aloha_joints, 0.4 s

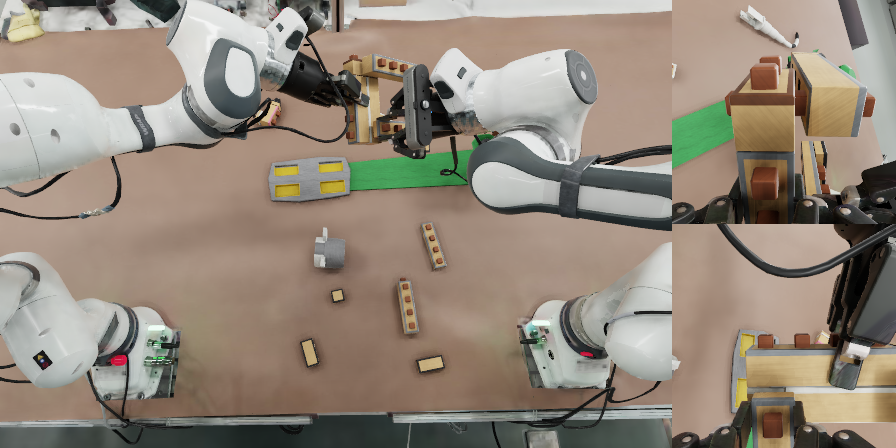R joints 50 -23 2 -146 26 163 -71, 346 -77 373, 29 60 -74, 91 7 41, 31. L joints -51 -1 1 -121 -59 153 11, 403 -24 378, 5 -77 -63, -29 -62 73, 31. Camera -94 18 1032, 35 1 -94, -1 -100 -1
[-0.897, -0.019, 0.013, -2.108, -1.030, 2.672, 0.193, 0.36, 0.871, -0.408, 0.032, -2.542, 0.454, 2.846, -1.238, 0.36]

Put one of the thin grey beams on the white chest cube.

[-0.893, -0.008, 0.015, -2.099, -1.033, 2.673, 0.202, 0.00, 0.868, -0.418, 0.035, -2.551, 0.451, 2.839, -1.235, 0.00]
